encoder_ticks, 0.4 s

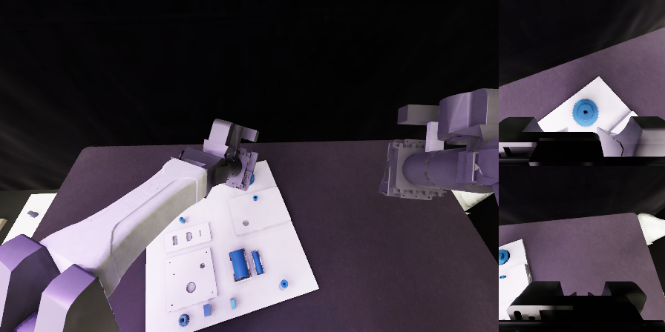R joints -10 88 80 -47 1 0, 362 -314 169, 56 -11 -82, -18 -98 1, 21. L joints -27 127 102 -27 -2 0, 488 7 50, 57 -26 -78, -43 -90 -2, 53. Camera 166 -20 565, 58 -2 -81, -7 -100 -3
1937,3055,2957,1518,2054,2050,21,1741,3495,3213,1744,2030,2045,53

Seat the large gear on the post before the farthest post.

1937,3055,2957,1518,2054,2050,21,1739,3495,3222,1753,2042,2050,53
